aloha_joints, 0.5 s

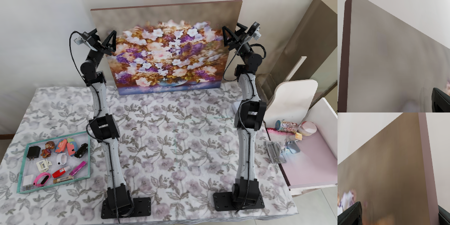R joints -12 164 157 66 -43 49, 637 -249 398, 52 58 63, 76 -66 -1, 65. L joints 14 172 177 55 42 -45, 631 272 411, 53 -56 64, -70 -71 -5, 70. Camera -112 47 861, 56 -2 -83, -6 -100 -2
[0.247, 3.006, 3.086, 0.962, 0.740, -0.784, 0.71, -0.210, 2.859, 2.740, 1.146, -0.745, 0.854, 0.67]

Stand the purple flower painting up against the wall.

[0.255, 3.038, 3.061, 0.887, 0.776, -0.769, 0.71, -0.213, 2.919, 2.737, 1.094, -0.784, 0.872, 0.66]
